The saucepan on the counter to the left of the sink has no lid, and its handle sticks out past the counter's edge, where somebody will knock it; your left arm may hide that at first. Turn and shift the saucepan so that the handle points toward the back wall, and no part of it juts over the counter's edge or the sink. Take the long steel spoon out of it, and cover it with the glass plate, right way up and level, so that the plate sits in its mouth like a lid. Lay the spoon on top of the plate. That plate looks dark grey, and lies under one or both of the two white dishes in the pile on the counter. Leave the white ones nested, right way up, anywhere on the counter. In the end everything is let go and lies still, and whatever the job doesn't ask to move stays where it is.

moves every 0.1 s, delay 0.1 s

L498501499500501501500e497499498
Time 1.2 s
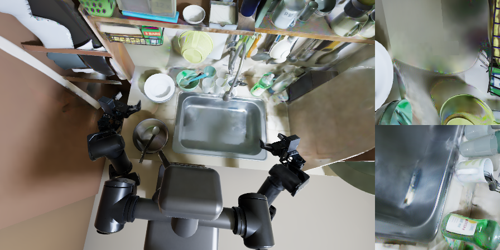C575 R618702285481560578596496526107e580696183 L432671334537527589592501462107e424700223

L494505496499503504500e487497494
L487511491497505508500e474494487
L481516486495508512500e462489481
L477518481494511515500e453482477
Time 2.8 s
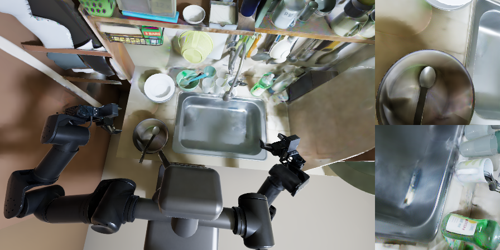C575 R618702285481560578596496526107e580696183 L419681299542590509506507400107e369645217

L503500493494508504500e498485510
L501501497498503502500e499494504
hold
hold
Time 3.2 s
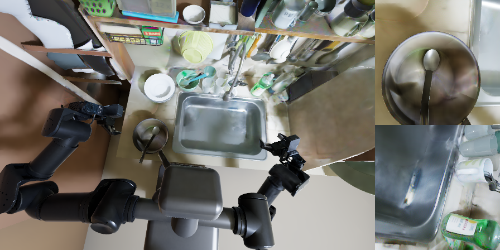C575 R618702285481560578596496526107e580696183 L421680297537593499496500400107e368639221

hold
hold
L512505506500502500490
L524509512500505500490
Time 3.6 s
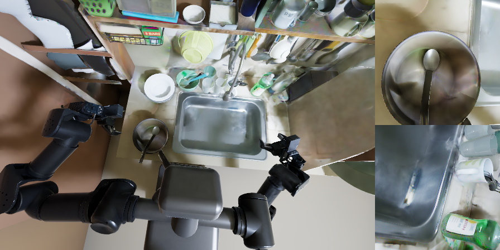C575 R618702285481560578596496526106e580696183 L422681297537593499496501400106e368637223

L539514519499509502473
L549518525499511503478
L549523525499511504469
L546528522499510503480
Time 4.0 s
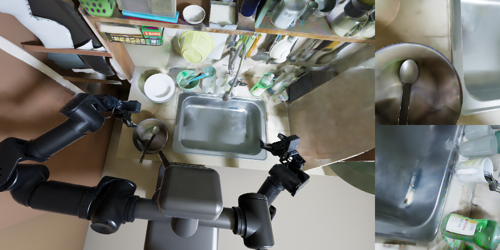C575 R618702285481560578596496526106e580696183 L439686306536593496484501401077e372622240

L531534513499507502484
L518537506499504502493
L508535501
L504530498
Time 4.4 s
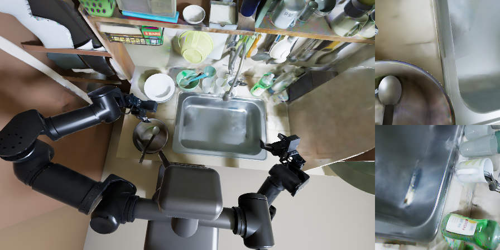C575 R618702285481560578596496526106e580696183 L451699312533594493476501403058e381614256

L500517498
L499507498
hold
hold
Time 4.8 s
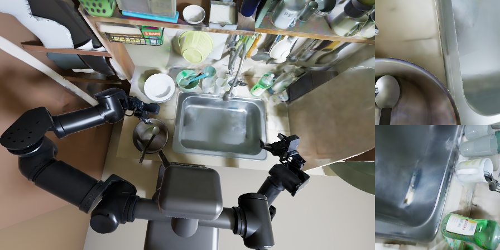C575 R618702285481560578596496526106e580696183 L451705311533594492476500403057e382616259

hold
L503507500500500500493
L506514499500500500493
L507519496499501500488
L508520497499501500492
L507518497499500500490
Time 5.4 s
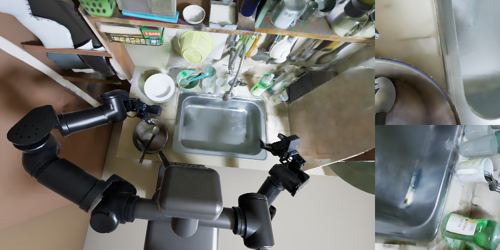C575 R618702285481560578596496526106e580696183 L454711311533594492476500403047e384617261

L506516497499500500493
L503509498
L501503499
L501500500500500499462
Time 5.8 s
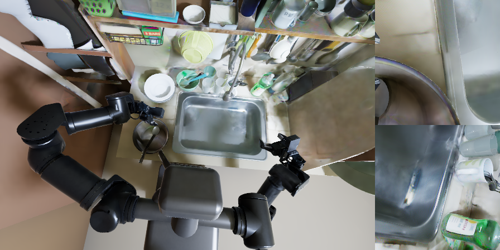C575 R618702285481560578596496526106e580696183 L455716310533594491475499403039e386619264

L501499500500500499462
L500499500500500500474
L500500501501500500492
L500500501501500500492
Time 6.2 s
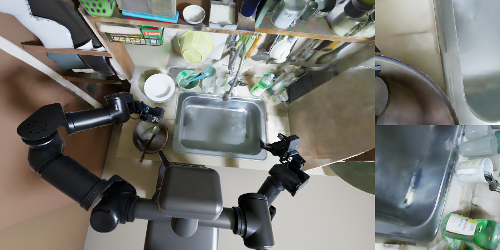C575 R618702285481560578596496526106e580696183 L455716310533594491475499403010e386619264

L500500501501500500492
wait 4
L495500502500495500491
L490500503500490500491
L482499503500484500491
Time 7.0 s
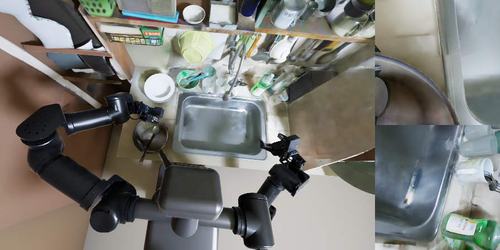C575 R618702285481560578596496526106e580696183 L454716310534594493480500402010e385619263

L478499502499479500491
L476499501499477500491
L476499499500477499491
L475499498500477499491
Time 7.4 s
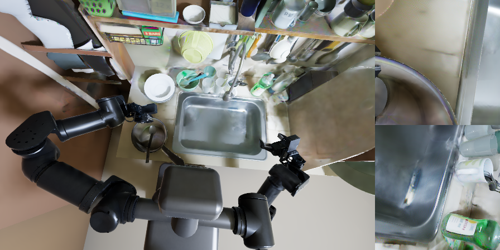C575 R618702285481560578596496526106e580696183 L445716312534594504511500401010e380621256

L475499496499477499491
L476499495499477500491
L477499494500476500491
L477499493500477500491
